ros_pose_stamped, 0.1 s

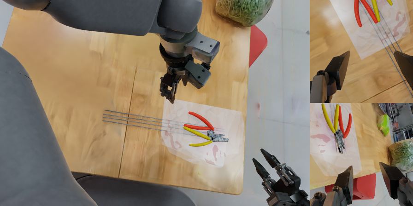R 239 -243 114, 76 45 -47, 54 -3 84, 42. L 367 18 131, -19 -37 -91, -89 45 0, 63. Camera 103 228 848, 29 -20 -94, 14 -96 25
right_pose: {position: {x: 0.2388, y: -0.2427, z: 0.1141}, orientation: {x: 0.531, y: 0.674, z: 0.480, w: 0.183}}
right_gripper: {position: 0.0416}
left_pose: {position: {x: 0.3666, y: 0.0176, z: 0.1310}, orientation: {x: 0.515, y: -0.831, z: 0.109, w: 0.180}}
left_gripper: {position: 0.0634}

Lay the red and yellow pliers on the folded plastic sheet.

finished: true
